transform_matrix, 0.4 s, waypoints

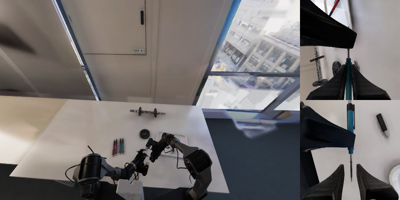R 198 -45 72, -26 41 -87, 87 -29 -39, 22. L 207 7 70, 71 -45 -54, -52 19 -83, 9. Camera -100 -42 952, 71 4 -71, 6 -100 1
right matrix: 0.412 0.874 -0.257 0.198 0.864 -0.286 0.414 -0.045 0.288 -0.392 -0.874 0.072; gripper: 0.022
left matrix: -0.478 -0.519 0.709 0.207 -0.873 0.191 -0.449 0.007 0.098 -0.833 -0.544 0.070; gripper: 0.009

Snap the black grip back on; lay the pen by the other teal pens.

right matrix: 0.376 0.896 -0.236 0.209 0.877 -0.261 0.404 -0.045 0.300 -0.359 -0.884 0.087
left matrix: -0.473 -0.525 0.707 0.210 -0.874 0.180 -0.451 0.014 0.110 -0.832 -0.544 0.069; gripper: 0.000
